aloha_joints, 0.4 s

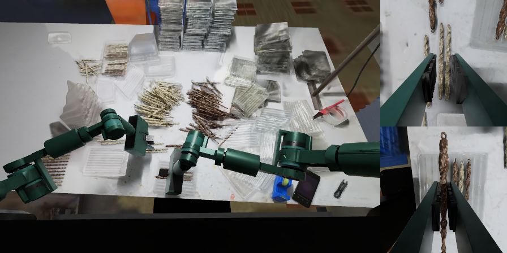R joints -66 109 33 -58 14 69 -12, 218 94 90, 3 29 -96, 99 -11 0, 9. L joints 61 78 -38 -78 -38 74 30, 372 191 72, 1 -28 -96, -100 -1 -1, 18. Torso joints 15. Base. Camera 59 1 874, 46 0 -89, -1 -100 -1
[1.059, 1.356, -0.667, -1.369, -0.664, 1.290, 0.527, 0.23, -1.153, 1.904, 0.582, -1.010, 0.241, 1.209, -0.204, 0.11, 0.015, 0.000, 0.000, 0.000]

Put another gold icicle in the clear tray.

[1.082, 1.368, -0.652, -1.318, -0.659, 1.238, 0.543, 0.20, -1.155, 1.910, 0.594, -0.924, 0.229, 1.143, -0.228, 0.00, 0.015, 0.000, 0.000, 0.000]
